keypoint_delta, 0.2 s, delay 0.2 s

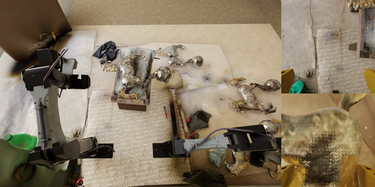R 693 946 66, 32 91 -28, -51 -9 -86, 83. L -312 573 364, 1 88 48, 100 0 -1, 94. Camera 1026, -1 88 47, 100 1 0

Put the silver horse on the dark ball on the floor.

R498501501480497471521505537 L500500500
